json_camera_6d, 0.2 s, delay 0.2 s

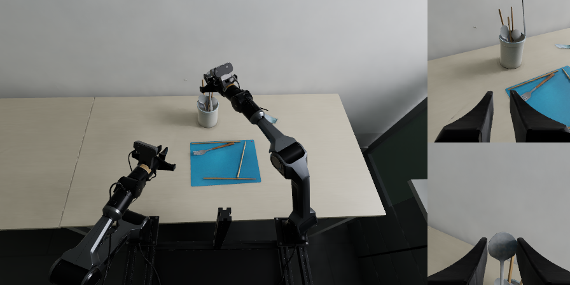R -16 -274 981, -52 -59 62, 85 -39 35, 31. L -194 27 907, 30 -52 80, 94 30 -15, 18. Camera 1046, 2 -51 -86
{"right": {"position": [-0.016, -0.274, 0.981], "rotation": [-0.037, -0.708, -0.705, 0.853, -0.390, 0.346], "gripper": 0.031}, "left": {"position": [-0.194, 0.027, 0.907], "rotation": [0.160, -0.797, -0.583, 0.941, 0.301, -0.154], "gripper": 0.018}}

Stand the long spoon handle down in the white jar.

{"right": {"position": [-0.030, -0.272, 1.035], "rotation": [0.048, -0.673, -0.738, 0.851, -0.359, 0.383], "gripper": 0.000}, "left": {"position": [-0.194, 0.027, 0.908], "rotation": [0.160, -0.796, -0.583, 0.941, 0.302, -0.154], "gripper": 0.019}}
